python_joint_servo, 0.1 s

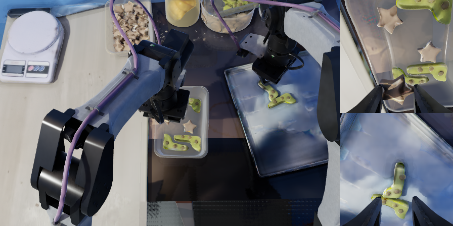R joints 1 123 93 -60 0 -40, 405 -240 67, 0 1 -100, 66 -75 -1, 31. L joints -34 123 96 -64 0 -13, 337 25 85, -1 0 -100, -36 -93 0, 31. Camera -1 8 860, 41 1 -91, -14 -99 -8
right.servo_j([0.025, 2.145, 1.627, -1.053, -0.004, -0.705])
right.gripper.move(0.031)
left.servo_j([-0.587, 2.139, 1.678, -1.121, -0.001, -0.227])
left.gripper.move(0.031)

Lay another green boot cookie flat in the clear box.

right.servo_j([0.022, 2.164, 1.607, -1.016, -0.004, -0.698])
left.servo_j([-0.594, 2.155, 1.632, -1.057, -0.001, -0.258])
left.gripper.move(0.028)
